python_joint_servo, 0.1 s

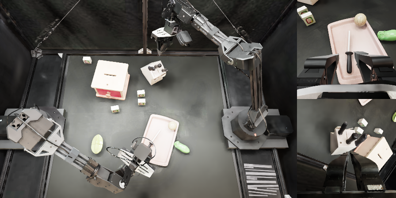R joints -46 33 -38 23 103 -174, 297 -73 198, -41 18 -90, -56 72 40, 3. L joints -33 32 3 -124 -69 64, -104 -5 83, 66 -41 -62, -55 -83 -4, 26. Camera -249 1 955, 39 -2 -92, -1 -100 2
right.servo_j([-0.809, 0.582, -0.660, 0.405, 1.800, -3.029])
right.gripper.move(0.003)
left.servo_j([-0.584, 0.560, 0.051, -2.161, -1.200, 1.124])
left.gripper.move(0.026)

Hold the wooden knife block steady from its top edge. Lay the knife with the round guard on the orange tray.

left.servo_j([-0.600, 0.516, 0.024, -2.171, -1.233, 1.159])
left.gripper.move(0.027)
